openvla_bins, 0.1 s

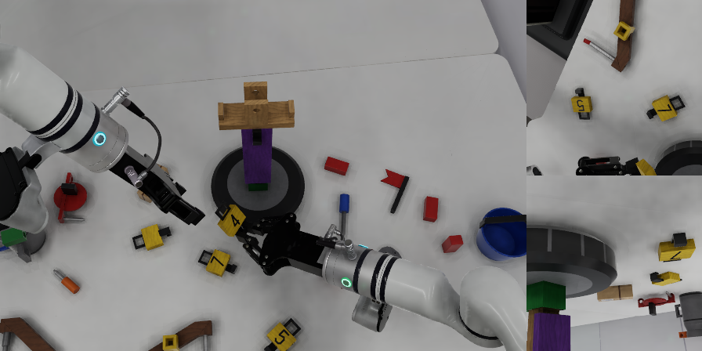R -22 83 723, -83 -20 53, -48 75 -46, 11. L -101 33 636, 46 44 77, -54 -55 64, 48. Camera 799, 0 -46 -89

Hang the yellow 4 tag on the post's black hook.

125 124 128 137 133 135 0 133 125 127 144 136 162 189
